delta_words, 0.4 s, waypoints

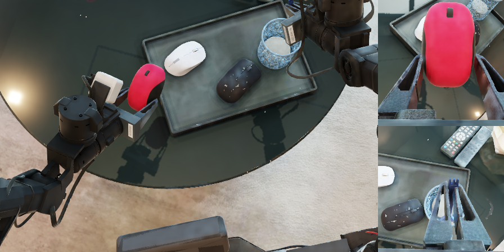R 198 855 433, -35 64 69, 89 0 46, 6. L -94 879 258, 53 51 67, 84 -26 -47, 55. Camera 1081, 0 97 23, 100 0 0

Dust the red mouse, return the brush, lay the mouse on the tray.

R left 10 down 20 away 20 tipaway 0 close 6 L right 30 down 30 away 10 tipnear 5 ccw 12 tipleft 5 close 41
